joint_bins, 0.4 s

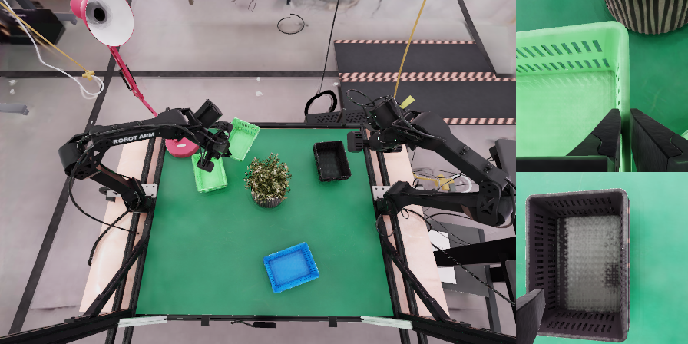R joints -47 57 58 -68 3 38, 160 -325 190, 31 23 -92, 10 -97 -21, 78. L joints 34 88 63 -38 18 58, 153 129 145, -3 -53 -85, -88 41 -23, 5. Camera -251 7 922, 40 2 -92, 1 -100 -1

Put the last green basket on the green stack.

128 128 128 128 128 128 255 91 89 95 136 79 44 0
